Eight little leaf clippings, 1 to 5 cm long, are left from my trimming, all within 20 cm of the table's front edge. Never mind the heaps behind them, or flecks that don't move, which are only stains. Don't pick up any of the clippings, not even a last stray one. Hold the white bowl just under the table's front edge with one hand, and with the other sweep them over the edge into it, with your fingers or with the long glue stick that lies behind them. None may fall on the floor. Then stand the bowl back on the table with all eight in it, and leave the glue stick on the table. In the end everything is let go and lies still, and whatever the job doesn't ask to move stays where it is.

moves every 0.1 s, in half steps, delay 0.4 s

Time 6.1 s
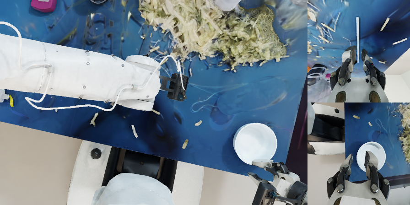C593 R574693198441575530522480595036e609600113 L496707256500600499479499402013e433597260

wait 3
L483524505
L465548507
L466538503
L486522498
L500518500
L500518500
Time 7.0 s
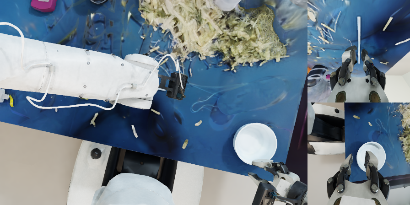C593 R574693198441575530522480595036e609600113 L494711257501600500478500402013e433598260

L498514498
L500508498
L499506496
L500504498500502500495
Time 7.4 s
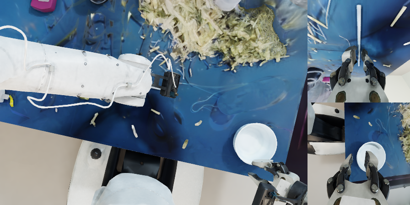C593 R574693198441575530522480595036e609600113 L492715257500600499479499402013e432600260

L498502498500502500495
L498502500500500500495
L498502500500500502495
L500502500500500500495
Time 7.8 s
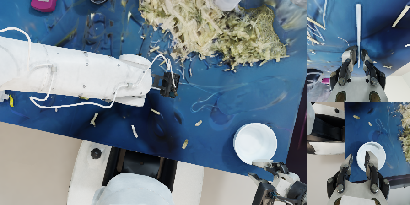C593 R574693198441575530522480595036e609600113 L492716257500600499478499402010e432601260

hold
L483480496500484500505
L469460495500466500500
L457466495500460500500
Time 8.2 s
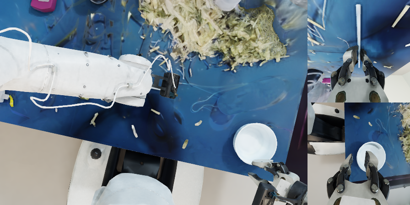C593 R574693198441575530522480595036e609600113 L492716257500600499478499402006e431601260

L450482493502462498500
L442494491500462500500
L441498487498460500500
L441498487500460498500
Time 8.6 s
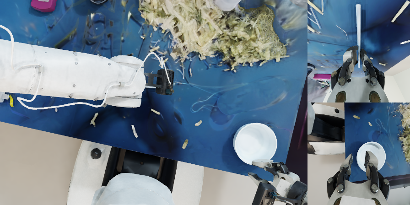C593 R574693198441575530522480595036e609600113 L486711256500600499498499400006e425599259

L441498487500460498500
L439498487498462500500
L442498489500462500500
L442498489500460498500
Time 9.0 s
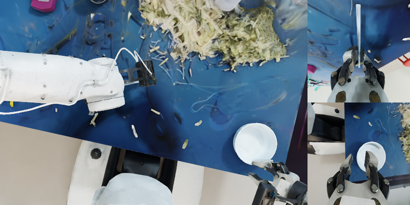C593 R574693198441575530522480595036e609600113 L473711254500600500526500404006e413598255

L441498487500460498500
L440500489500460500500
L442500489500460500500
L440498489500460500500
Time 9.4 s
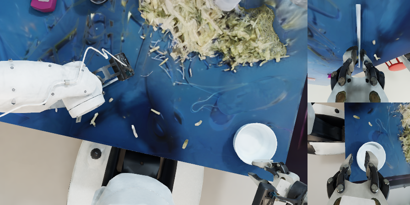C593 R574693198441575530522480595036e609600113 L461711251500600499553499415006e400598249

L440498489500460500500
L440498491500460500500
L440498491500460498500
L440498491500462500500
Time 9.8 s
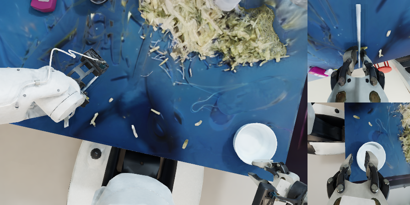C593 R574693198441575530522480595036e609600113 L448711249500600500575500434006e390596240

L444500490500466500500
L465498495502476500500
L473506496500482500500
L479512497500486500500
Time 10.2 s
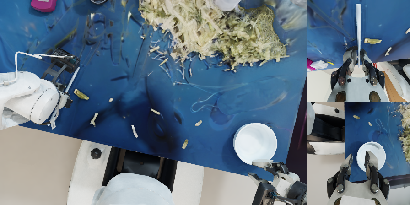C593 R574693198441575530522480595036e609600113 L437711247501600499589499455006e382594232

L478514499500488500500
L482512501500488500500
L488508502502492500500
L496508501
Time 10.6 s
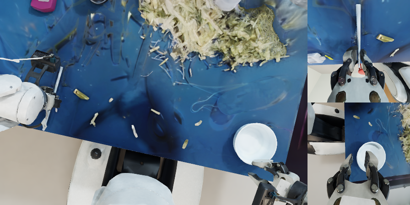C593 R574693198441575530522480595036e609600113 L430712246501600499596499471006e378593226

L498510500
L500508502
L502506502
L502506502
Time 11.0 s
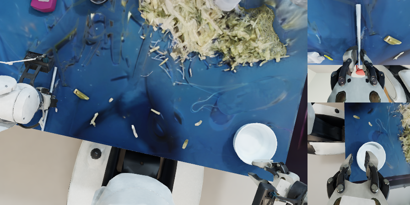C593 R574693198441575530522480595036e609600113 L427714245501600500597499477006e377593225

L502504502500500500514
L502502500
L502504500
L500500500500500500492
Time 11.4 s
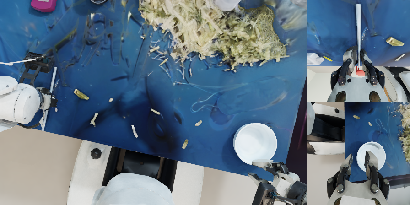C593 R574693198441575530522480595036e609600113 L427716245501600500597499477006e378594226

L500500500500500500491
L500490500500500500495
L500490500
L500494502
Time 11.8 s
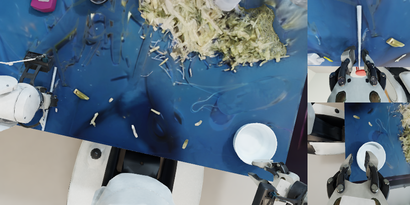C593 R574693198441575530522480595036e609600113 L427716246501600500597500478015e378594226

hold
hold
hold
hold
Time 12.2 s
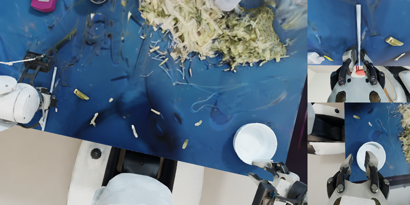C593 R574693198441575530522480595036e609600113 L427715245501600500597499478008e377593225

L500502500e500500500
L500504500e500502502
L502504500e502502502
L502504498e502502502
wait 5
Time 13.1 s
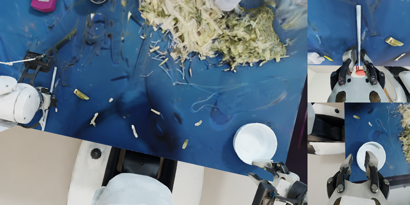C593 R574693198441575530522480595036e609600113 L427715246500600500597500478008e378594225

L500502498
L500504500
L500504500
L500504500
hold
L500504498
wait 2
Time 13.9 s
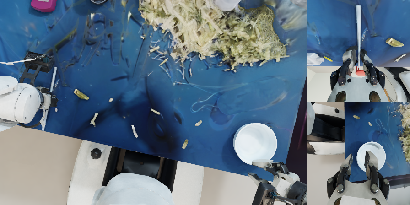C593 R574693198441575530522480595036e609600113 L427716246500600500597500478008e378594226

hold
hold
hold
L500504500
L500504500
L500504498
L500502498
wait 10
L500498498
L500492498
L500494500
L498498502
L498500502500502500495
L498500502500502500495
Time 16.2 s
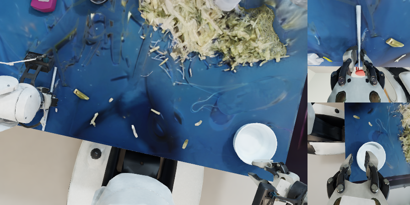C593 R574693198441575530522480595036e609600113 L427716245500600500597500478007e378594226

hold
hold
L500500500500500500506
L500500500500500500506
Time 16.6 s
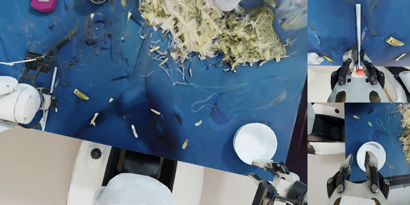C593 R574693198441575530522480595036e609600113 L427715245500600500597500477006e378594226

L500502500
L500504500
L502504500
L502504498
L502504498
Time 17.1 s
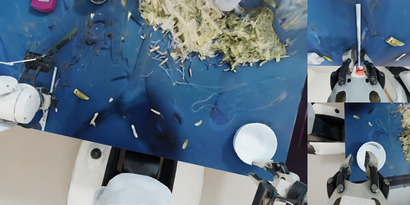C593 R574693198441575530522480595036e609600113 L427716245500600500597500477009e378594226

hold
hold
hold
hold
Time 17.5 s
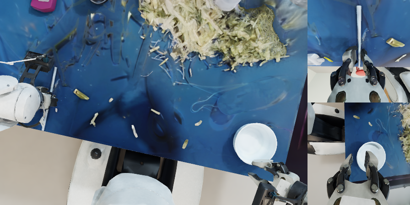C593 R574693198441575530522480595036e609600113 L427716246500600500597500477010e378594226

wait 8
L502498498
L502494498
L502496498500500498495
L500498500500500500495
L500500500500500500495
L500500500500500500495
L500500500500500500505
L500500500500500500505
hold
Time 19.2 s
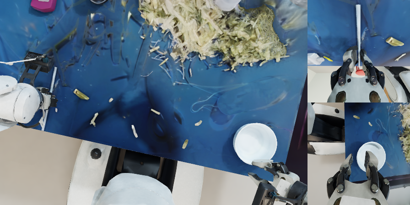C593 R574693198441575530522480595036e609600113 L427715245501600500597499477006e378594226

hold
hold
hold
R503526504 L502500500
R503550508 L502500502
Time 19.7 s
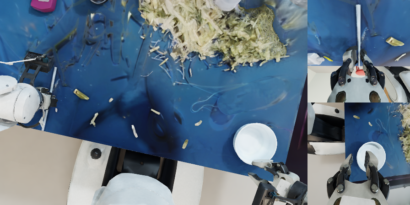C593 R574693198441575530522480595036e610600114 L427715245501600500597499477008e378594226

R503552508 L518500497
R501544506 L533500493
R501538506 L549500488
R501538506 L553500488
R501522506 L555500488
R503506504 L555500488
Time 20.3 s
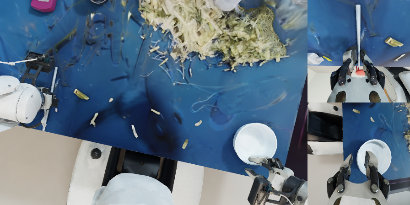C593 R575703199441575530522480595036e614603119 L429716245500600500597500477008e379595227

R500500502500500498465 L557500487
R500500502500500498465 L557498487
R498498502500500500479 L557498487
R500500500500500500486 L557500487
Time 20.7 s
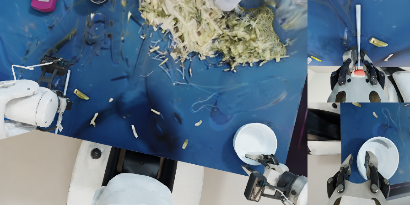C593 R575707200440575530522480595036e616604123 L440716243500600500597500477008e383599232

R499484494500500500486 L557500487
R498468488500500500486 L554500486
R484468464 L553500488e539516528
R473478443 L551500488e552496547
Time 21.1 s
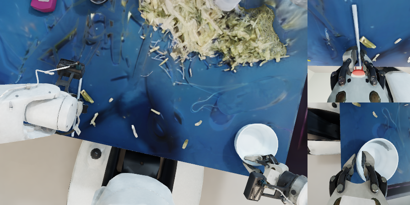C593 R575707200441575530522480595016e615604122 L450716240500600500597500477008e389604237

R477488453 L530498497
R477494455e454496452 L524498500
R471498446e441496444 L531500493
R469498444 L534500495
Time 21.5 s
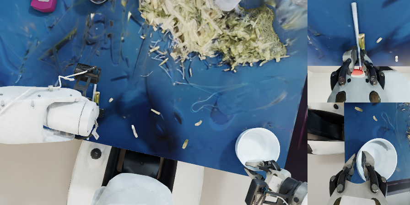C593 R572702193441575529522480595015e611601116 L462716237501600499598499478008e396608242

R469498442 L532500497
R468498436e443478456 L534500495
R468498438e437484457 L534500495
R469498442 L534500495
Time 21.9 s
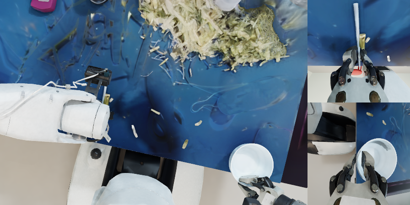C593 R568701183441575530522480595015e602599106 L468715236501600499597499477008e404607248

R466498438 L536500495
R469498440e445476472 L532500495
R467508440e439488471 L533500493
R465516445 L537502492
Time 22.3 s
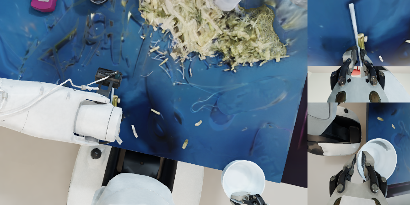C593 R562701171441575530522479595015e592595099 L475715234501600499597499478008e412607252

R470516452 L534500495
R476536473e464528489 L534500495
R479560493e467560493 L540500494e550494512
R485554508 L534500495e549488513
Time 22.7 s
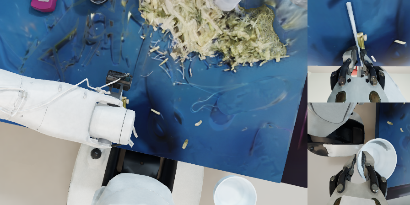C593 R556703160441575530521479595015e584592095 L481716232501600499597499477008e419607255

R487554508 L532500497
R485564506 L536500495
R487554508 L535498493e548490507
R485554510 L537500492e556482508
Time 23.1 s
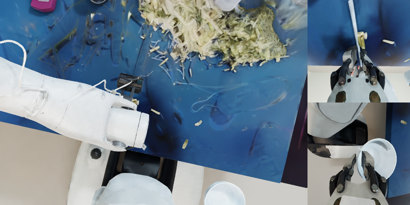C593 R551712155441575529522480596015e578598094 L489716230501600499597499477008e429608257

R483564511 L538500498
R485554510 L532500497
R478534530 L539500492e551488500
R471524547 L549500488e567484500
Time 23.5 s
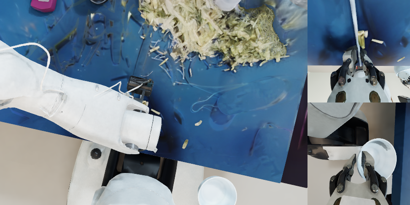C593 R549723155441575529522480596015e578607095 L495716229501600499597499478008e436607258

R465512560 L554498494
R467504562 L552500494
R465498562 L553500490e563488488
R467496562 L554500486e569480487
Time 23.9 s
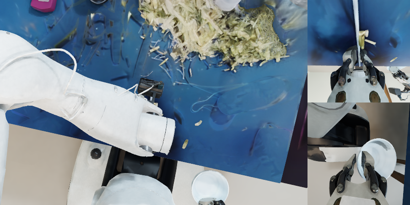C593 R545732159441575529522481596015e576616098 L503716227501600499597499478008e446606258

R480496540 L552498494
R493496519 L551500492
L553500488e559486479
L554500484e565480476
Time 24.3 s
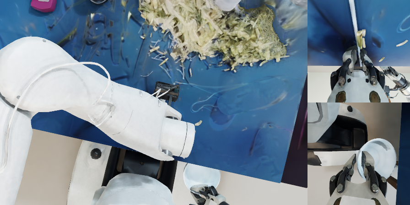C593 R538733171441575529522481596015e573623101 L515716224501600499597499477008e460604256

L554498494
L552500494
L553500488
L554500486e546500469
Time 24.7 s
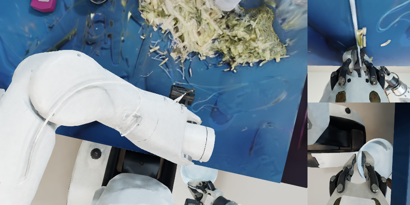C593 R537733173441575529522480595015e572625102 L524716222501600499597499477008e469603252

L554498484e545498467
L553500490
L551500490
L551502488
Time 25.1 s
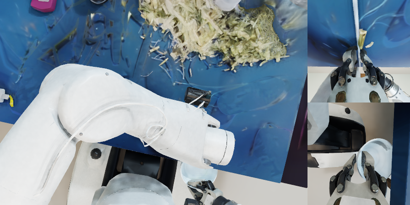C593 R537733173441575530522480595015e572625102 L536716219500600499597499477008e480603246

L516500496
L482500501
L478500503498498500495
L492498501500500500495
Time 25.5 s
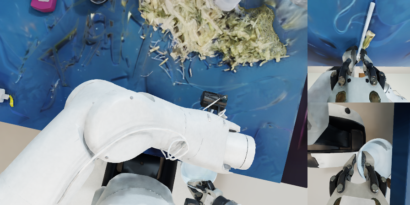C593 R537733173441575530522480595015e572625102 L545715218500600500597500477009e486603241

L502498498500500500495
hold
L497484505500506498500
L491470507500514498505
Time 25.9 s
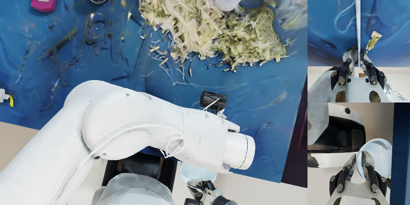C593 R537733173441575530522480595015e572625102 L544716218500600500597500477006e485605242

L492470513500512500500e504454512
L494480515500510500500e507460507
L491488520502510502500
L489492518502508502500
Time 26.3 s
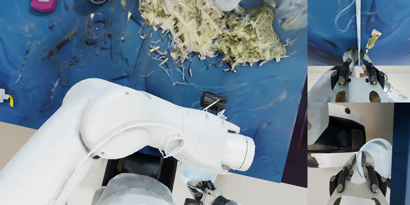C593 R537733173441575530522480595015e572625102 L543713219501600500596499472006e485602243

L492494515502508500500
L492494513500506500500
L492494511500504500500
L492494513500506500500
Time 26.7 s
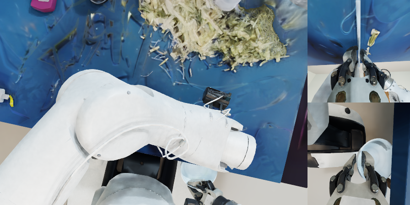C593 R537733173441575530522480595015e572625102 L542710221501600500594499467006e485596244

L492496511500506500500
L496498511
L497500505
hold
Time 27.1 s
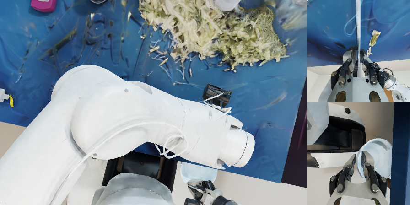C593 R537733173441575530522480595015e572625102 L540708223501600499592499462006e484594245

hold
hold
hold
hold
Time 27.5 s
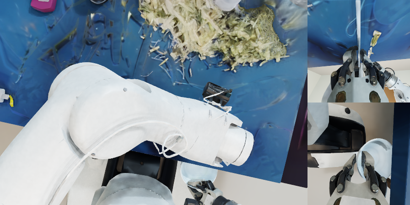C593 R537733173441575530522480595015e572625102 L540708224501600500592499461006e485592245

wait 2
L501500506500516500500
L502502512500532500500
L502500516502536502500
L502500516502536502500
L504500516502536500500e504498497
L502502516502536500500e496506503
L505502507498532500500
L503502508498534500500
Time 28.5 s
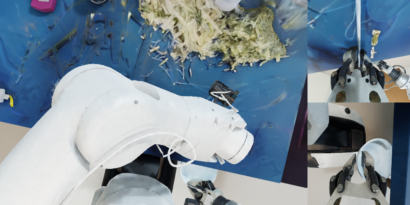C593 R537733173441575530522480595015e572625102 L540708226501600499581499442006e487589244

L504502516502536500500e498504500
L503500518502536502500e493512505
L505500505496532501500
L507502507498534498500
